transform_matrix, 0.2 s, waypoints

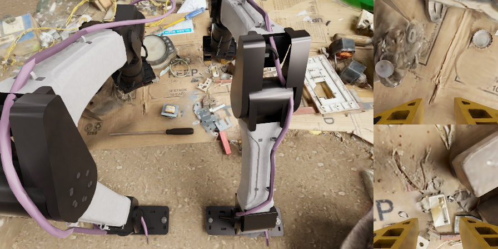R 500 -98 58, 21 0 -98, -1 -100 0, 38. L 370 153 102, 28 17 -94, 45 -89 -2, 27. Camera 38 -9 573, 39 2 -92, 1 -100 -2
right matrix: 0.979 -0.005 0.205 0.500 -0.005 -1.000 -0.002 -0.098 0.205 0.001 -0.979 0.058; gripper: 0.038
left matrix: 0.845 0.454 0.282 0.370 0.422 -0.891 0.170 0.153 0.328 -0.024 -0.944 0.102; gripper: 0.027

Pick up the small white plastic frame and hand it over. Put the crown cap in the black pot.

left matrix: 0.824 0.393 0.407 0.421 0.358 -0.920 0.161 0.129 0.438 0.013 -0.899 0.104
